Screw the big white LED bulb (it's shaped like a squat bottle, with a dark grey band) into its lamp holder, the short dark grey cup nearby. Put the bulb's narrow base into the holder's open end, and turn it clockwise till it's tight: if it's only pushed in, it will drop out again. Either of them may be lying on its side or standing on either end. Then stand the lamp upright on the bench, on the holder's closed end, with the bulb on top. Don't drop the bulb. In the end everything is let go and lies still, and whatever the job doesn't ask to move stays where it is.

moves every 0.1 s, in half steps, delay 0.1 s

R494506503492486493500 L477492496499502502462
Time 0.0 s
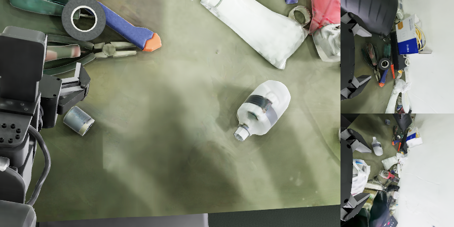C571 R651616287468559574591498541106e642632195 L487651305507560580599502490107e475643191

R487512507485474485500 L453482494498504503462
R473524515480462482500 L449480492491514516469
R462534520478456481500e576434499 L462486490485524526489
R457540524477452483500e579424505 L480488491484534532500e342436554
R458544522476452482500 L486498488481538535500e322400566
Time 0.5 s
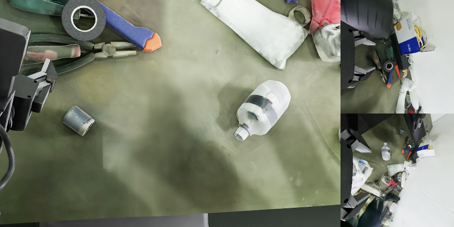C571 R644621292456575550571494570106e656620198 L481649302512568572595513473069e455634200

R448552528475446484500 L491504483473552540500e319370583
R439556532476440486500 L494506483470562545500e333342599
R439554532477440492500e563420585 L500510488476560539500
R440554533478442495500e555410595 L520518481476562530500
R454548529480450496500 L517520482479554525500
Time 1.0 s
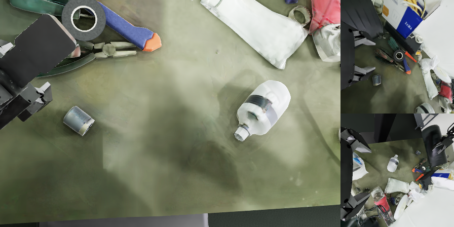C571 R630633299449585513531504595106e671604212 L483651298518585549566527430069e425607217

R461542524482458499500 L513518484482548520500
R464536523486462501500 L518516487485544515500e495460538
R467536523487464502500 L521514487486544513500
R469534524487464502500 L524516486487546511500
R458534527487460507500e454582579 L524518486486546508500
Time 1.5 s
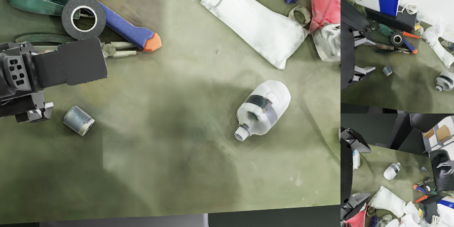C571 R620643304450584481494518598106e675591234 L487655295521594527525522406069e419591228

R443538532486454513500 L526526482483554506500
R446544532482450515500 L530530483481564505500
R444546526483454518500 L527534485480562503500
R453542522484458516500 L524532490482556499500
R468540512483462514500 L517530494486550497500
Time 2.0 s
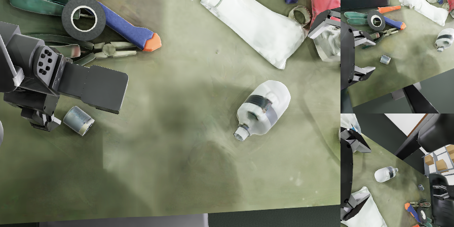C571 R605655309455571446448528580106e658605258 L496662289525597496467505406069e422594234

R476538507484466512500 L516530495487548495500
R486530504489476508500 L508524498491534495500
R495522502493482505500 L504518500495522497500
R500510500496492503500 L500510500497510498500
R504506500 L502504501
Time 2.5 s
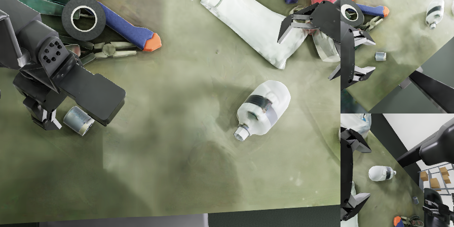C571 R601662310460561431430529566106e649600273 L498667288525595483443500418069e424598239

hold
hold
hold
R492518489 L504514497
R485538478500498500500 L506528494
R481552464 L509540489
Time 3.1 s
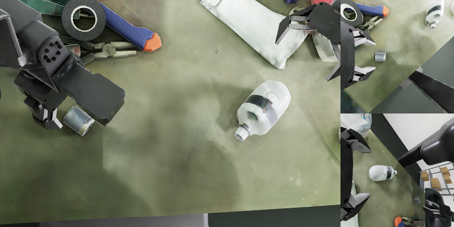C571 R600664309461562432431529566106e648599274 L499669288526595483442501418069e425599239

R475556459498496499500 L509544489
R475548454e499504497 L510544490
R476542452e505500496 L510542490
R486532460 L509536489
R484526466 L508530490
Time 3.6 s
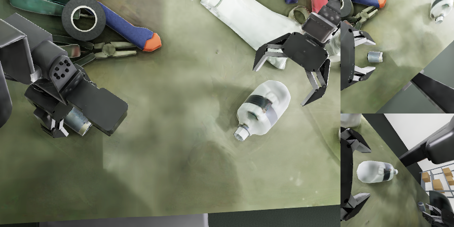C571 R594676299462562431430529565106e648602272 L501679287526595483442501418069e427603240

R488522473 L506522494
R494516478 L505518496
R498510487 L502510497
R499504493 L500504496
R499502497500500500460 L499502497500500500460
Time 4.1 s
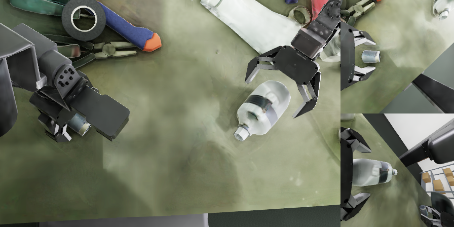C571 R592679295462562431429529564106e649603271 L502683286526595482442500418069e428605240

R499502497500500500460 L501502498500500500460
R499502497498500499460 L501500498500500500460
R499502497498500499460 L501500498500500500462
R499502497500500500460 L500500500500500500465
R501502498500500500460 L500500500499500502465
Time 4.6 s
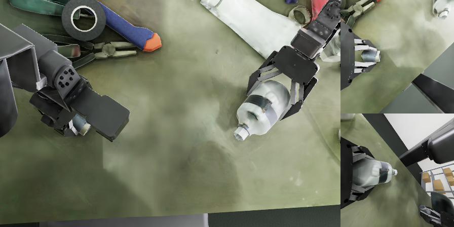C571 R592680295462562431430529565071e649603271 L502683285526595482442500418036e428605240

R501502498500500500460 L500500500499500502465
hold
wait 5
R496472503503500504490 L498476503
R493442505505502507490 L498454508502498501490
R472410526519510527490 L494428527503488499490
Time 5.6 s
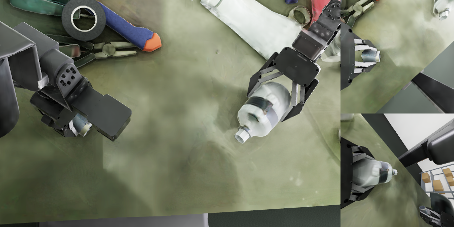C571 R592677294461561431429528565071e651602269 L502681285525595481443499418036e428604240

R455394539536516543490 L493414537503482499490
R445406545545520550490 L491418550503478502490
R436420549551522551490 L492428555503476502490
R434440545553522548490 L496438557503476499490
R432448544557522545490e517514466 L497444558503476499490
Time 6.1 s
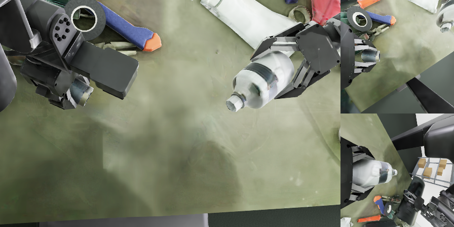C571 R576655306425558468444468576071e661596261 L500661296527595487460499408036e427599243

R432458544558524539490e513520468 L497454558502476501490
R432462544557526537490 L498460556501476498490
R431466542559526530490 L499464555501476498490
R429470538560528529490 L499468555500476500490
R424474538562532525490 L507470554501476498490
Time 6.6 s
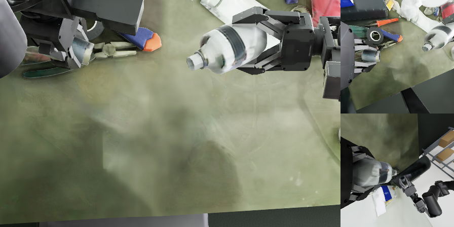C571 R558647318408535518478418552071e663602255 L500652310529595493481498402036e430599250

R421478536562534521490 L510472556501474498490
R419478526557534516490 L517476548501476498490
R421482523555536512490e452586483 L525480541501478498490
R435488510541528509490e451580482 L526488528501482498490
R453492502525522509490 L527494517501488498490
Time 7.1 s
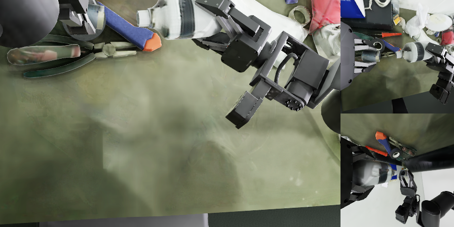C571 R540644326418505556498400507071e657614252 L505647320531595499501499400036e436600258

R479494504513512505490 L514498508500494500490
R489496499 L504498505
R500494504 L498500503
R502494505
R502494505
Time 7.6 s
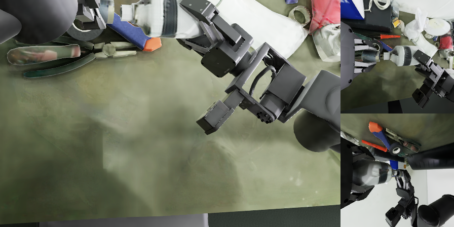C571 R537644326420501561500400501071e652620250 L507646321531595500504499400036e438601260

R502494505
R502496505
R501496503
R501496503
hold
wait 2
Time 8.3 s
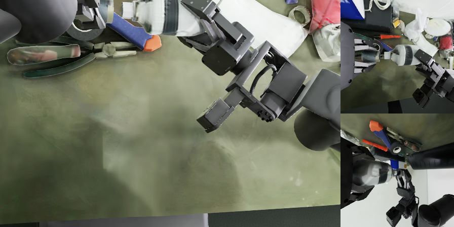C571 R537644327421500561501400501071e652620250 L507646321531595500504499400036e438601261

hold
R500500496500502500490 L502500501
R504500493500504500490 L503500502
R499504493 L508500502
R494506494 L510498503
R490504497 L511498501
R490504497 L509500500
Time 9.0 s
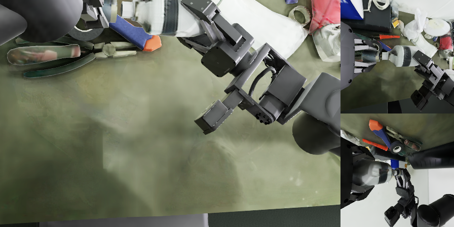C571 R537643326422500562501400500071e652621250 L508646322531595500504499400036e439601261

R490504497 L509500500
R488504498 L512500500
R488502498 L510502499
R492500498 L507502499
R494500499 L504500500
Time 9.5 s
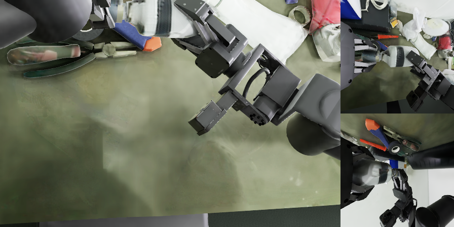C571 R535644326422500562501400501071e651622250 L510646322531595500504499400036e441602263

R494500499 L504500500
R495502497485500498490 L505500498510502499490
R495502497470498497490 L507500499521502500490
R494500494455498498490 L506498497530502500490
R494502494445498499490 L505498498537502500490
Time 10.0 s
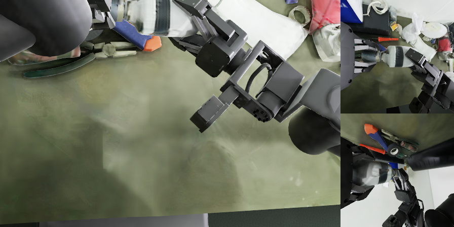C571 R534645327422512562499402517071e651621251 L511647323530595510505509401036e439603260

R495502493444498498490 L505496498539502499490
R497500494444500498490e493504505 L504496497540502502490
R497498494444500498490e484508507 L501496498540500502490
R498502492442500497490 L502498497538500501490
R498502492442498497490 L502498497538502501490
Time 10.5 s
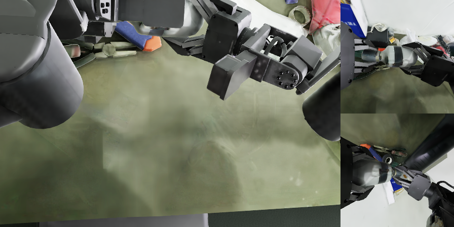C571 R534646326423543547498425566071e649621254 L511646324529585543504544410036e434607250

R497500494444498498490 L501496498540502502490
R497502494441498499490 L501500498540500502490
R497502494441500499490 L500500500540500502490
R497500494442500497490e454508534 L501498498537502503490
R496498491441498499490e450504536 L501500498537502503490
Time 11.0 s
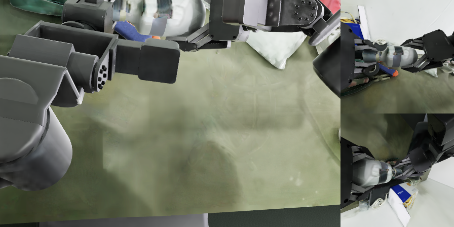C571 R534647324424563518497469595071e642620262 L511646324528564571503574432037e430610239

R494498490440498501490 L501498498538500501490
R494500490439498498490 L502500497538500501490
R494500490437498497490 L501500498539500504490
R494498490439498498490 L501500498539502504490
R495498488439498498490 L501500498538502501490
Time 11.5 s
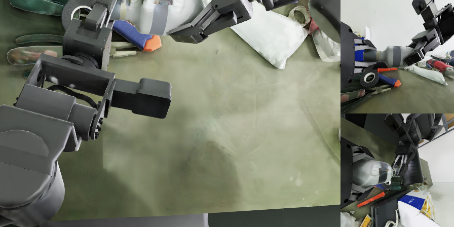C571 R534646323425564482497523597072e630618273 L511644325527535590501593463037e430613231

R495498488439500498490 L501502498538500501490e513526473
R496498491448500499490 L503502499531500501490e514528478
R497500494458498497490 L504502497524500502490
R498498495478498499490 L500498500513500501490
R500500496493500501490 L498498499
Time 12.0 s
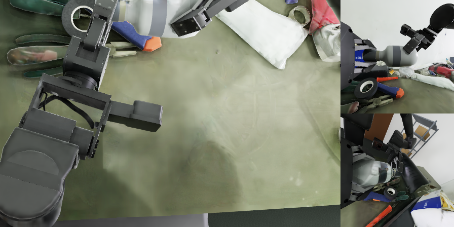C571 R534646321426552457497562579072e621612281 L511644325527509596500600491037e432618227

R505500496 L498498499
R506500497 L497498498
R504502497 L496498500
R504502497 L495498502
R504502497 L495500502
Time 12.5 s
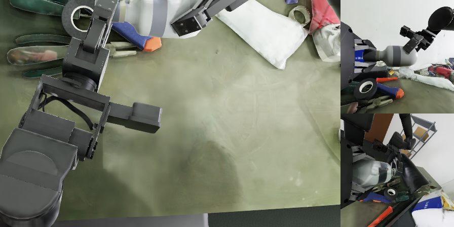C571 R534646321426551456497563578071e620612281 L511644324528508596501600491036e431617226

R504502497 L495500502
R504502497 L495500502
L495498502
L495498502
L495500502
L495500502
L495498502
L495498502
L494498503
L494500503
R500500500 L497500501
L500500500
L500500500502498501529
L500500500502500501529
L502502501500500500525
L505502498498502499508
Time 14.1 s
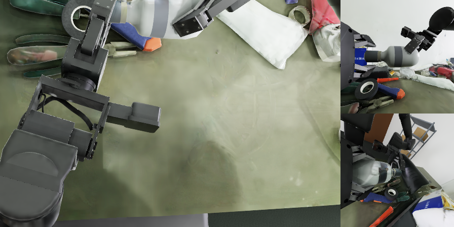C571 R535646321426551456497564577071e620612281 L510644325527507596500600492060e432618226

L505500498
L505500498
L505498498
L505500498
L493496467
L484494434
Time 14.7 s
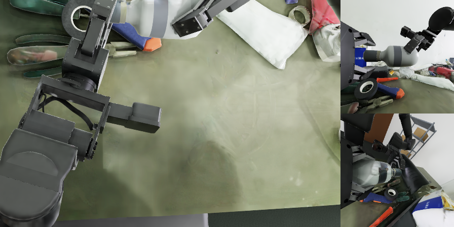C571 R534646321426551455497563577071e622612280 L510643323527507596501600493064e431616225

R507496499525494500490 L483502436
R514492499552488501490 L490504453
R524490493564484501490 L493502471
R528492490563482498490 L496502479
R534494489560478495490 L496502486
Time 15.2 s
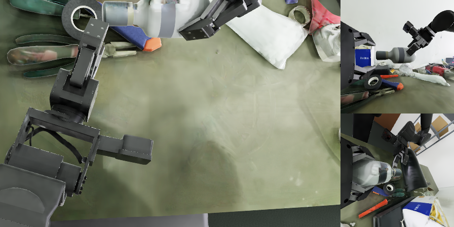C571 R538644321429564471490532594071e630613277 L508643312528508596500600492064e427612220

R536496488559476492490 L497502489
R539496487560476490490 L498502492
R540496486559476489490e558488466 L498502492
R540498486557472484490e552484467 L498502495
R540500486555472480490 L498502495
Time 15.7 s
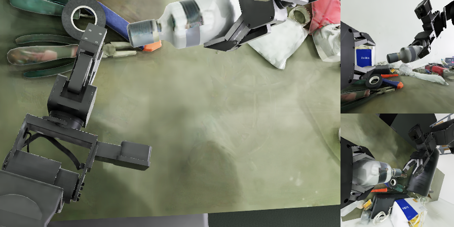C571 R547642320439579498469479593071e646609269 L507643311528508596500600492064e426611219

R543498485552470476490
R544496488551470474490
R544496490551470471490
R544498488549468470490
R545500489544468465490
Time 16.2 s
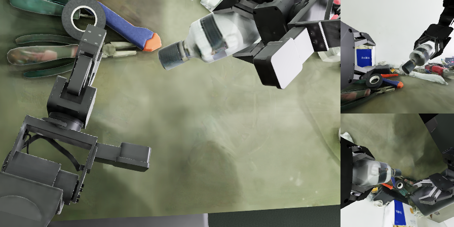C571 R558642318456587524439452562071e657601263 L507643310528508596500600492064e426611219

R545502489544468463490
R545502489542468462490e521484479
R546504487539470458490e518490480
R544510488534472455490
R544512486532472454490
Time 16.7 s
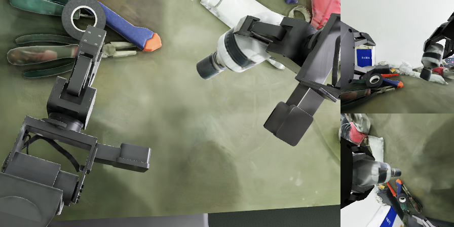C571 R570643315478584549410463522071e663596258 L507643310528508596500600492064e426611219

R544516490532472451490
R545526489528472449490
R534538489518482464490
R527548492509492480490
R516544493503496490490
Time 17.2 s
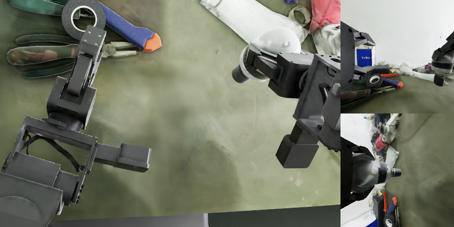C571 R581650314497575566400499496071e665595257 L507643310528508596500600492064e426611219

R507534495
R501522498
R500520500
R500516500
R501514498
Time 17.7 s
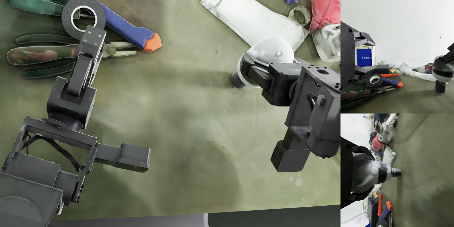C571 R582656313498575566400501496071e664598256 L507643310528508596500600492064e426611219

R500508500
R500504500
R501504498
R501504498
R501504498
R501504498
R501504498
R501504498
R501504498
R501504498
R501504498
R501504498
R501504498
R501504498497500501535
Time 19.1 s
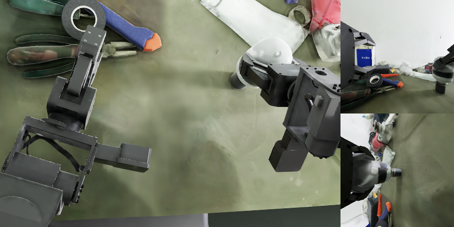C571 R582657313498575566400501496071e664598256 L507643310528508596500600492064e426611219

R501504498497500501535
R503502499498500499531
R502500501501500498512
hold
hold
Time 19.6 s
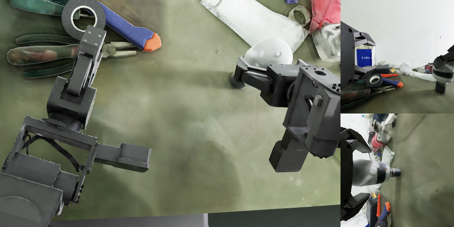C571 R582657313498575566400501496106e665598255 L507643310528508596500600492064e426611219

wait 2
R499490493
R501480487
R498460474
R501444466
R499434461
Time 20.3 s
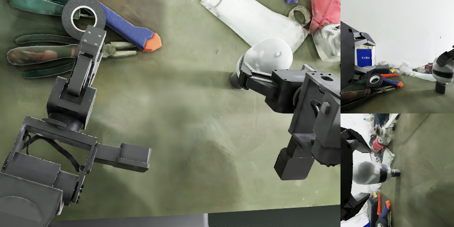C571 R582653308498576565400501496106e666596255 L507643310528508596500600492064e426611219

R500430459
R497436464
R499444470
R500468484
R499486497
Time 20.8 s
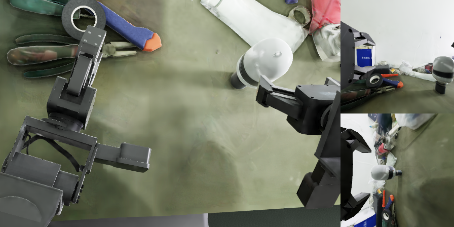C571 R582639299498576565400501496106e668592253 L507643310528508596500600492064e426611219

R499496502
R499496502
R499496502
R499496502
hold
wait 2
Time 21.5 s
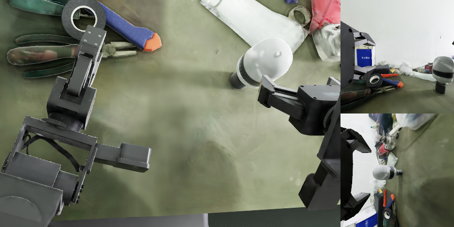C571 R582638299498575566400501496106e668591253 L507643310528508596500600492064e426611219

hold
hold
hold
hold
hold
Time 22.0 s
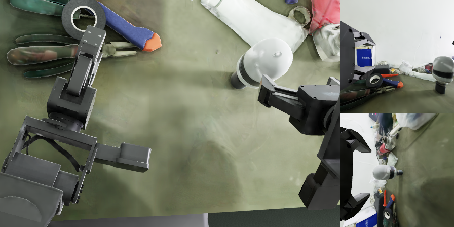C571 R582638299498575566400501496106e668591253 L507643310528508596500600492064e426611219

hold
hold
hold
hold
hold
